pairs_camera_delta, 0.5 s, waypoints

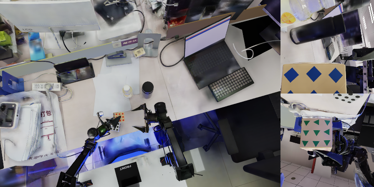R -39 146 1222, -94 7 33, 7 100 1, 87. L -134 144 1270, 73 -61 30, 33 -6 -94, 57. Camera 1444, 0 -20 -98

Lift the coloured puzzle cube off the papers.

R: position x=+0 y=+0 z=+0 rotation rx=-0.1 ry=+0.0 rz=+0.1 grip=+1 | L: position x=+11 y=+5 z=-16 rotation rx=+2.3 ry=+7.5 rz=-0.2 grip=-41
